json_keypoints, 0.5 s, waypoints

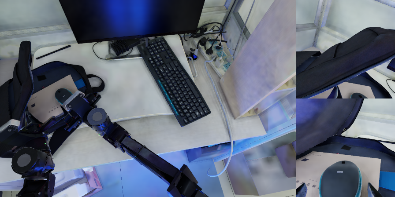R 579 215 155, 74 67 -8, 67 -74 -1, 67. L 509 317 243, 94 33 -3, 31 -87 39, 0. Camera 226 -8 807, 43 -9 -90, -19 -98 1
{"right": {"points": [490.1, 135.1, 163.7, 550.0, 247.4, 154.8, 608.0, 183.1, 154.3]}, "left": {"points": [395.8, 277.7, 246.0, 512.1, 308.6, 246.5, 505.9, 325.9, 238.7]}}

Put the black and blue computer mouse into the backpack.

{"right": {"points": [471.5, 111.1, 189.9, 531.4, 223.2, 175.8, 589.7, 157.5, 175.6]}, "left": {"points": [395.8, 277.8, 245.9, 512.2, 308.6, 246.3, 506.0, 325.9, 238.4]}}
